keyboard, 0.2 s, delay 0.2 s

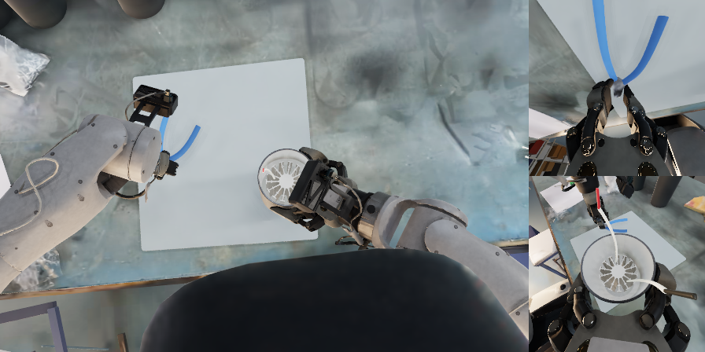R 37 867 127, -80 44 41, 46 1 89, 99. L -191 967 169, 3 100 8, 96 0 -27, 16. Camera 1015, 0 99 15, 100 0 0

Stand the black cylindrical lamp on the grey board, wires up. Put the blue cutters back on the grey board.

R> a7 f6 w2 x41 L> d2 f6 x16
